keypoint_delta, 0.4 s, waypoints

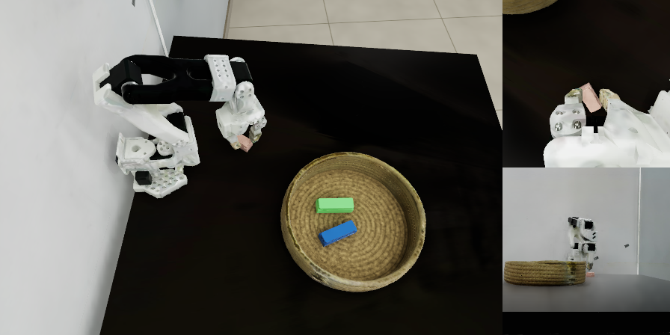R -9 504 313, -1 100 0, -90 -1 -43, 19. Camera 540, -1 89 46, 100 1 0

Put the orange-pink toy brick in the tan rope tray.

R486492504518498525494502478
